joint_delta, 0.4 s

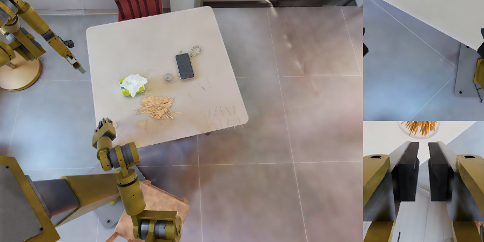R joints -48 100 48 -81 37 81 147, 285 176 103, 3 64 -77, -98 -12 -14, 8. L joints 34 50 -63 -114 -76 135 -70, 353 480 134, 1 -2 -100, 2 -100 2, 90. Camera 431 -220 952, 17 19 -97, 78 -63 1

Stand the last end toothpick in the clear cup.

R518440528361554605557540 L499498499502500500503500
